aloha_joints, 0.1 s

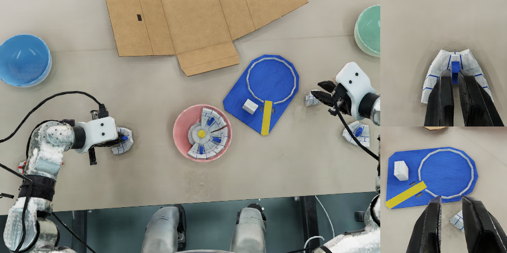R joints -73 -76 81 44 71 6 62, 367 -276 118, 53 54 -65, 71 -71 -1, 20. L joints -47 65 -45 27 -28 -1 -70, 301 168 25, 11 -67 -73, -99 -14 -1, 7. Camera 140 12 826, 22 -1 -98, -5 -100 0
[-0.829, 1.133, -0.787, 0.473, -0.490, -0.017, -1.217, 0.09, -1.281, -1.334, 1.414, 0.771, 1.245, 0.110, 1.079, 0.24]

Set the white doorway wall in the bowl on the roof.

[-0.837, 1.150, -0.782, 0.435, -0.499, 0.021, -1.228, 0.00, -1.281, -1.334, 1.414, 0.771, 1.245, 0.110, 1.079, 0.25]
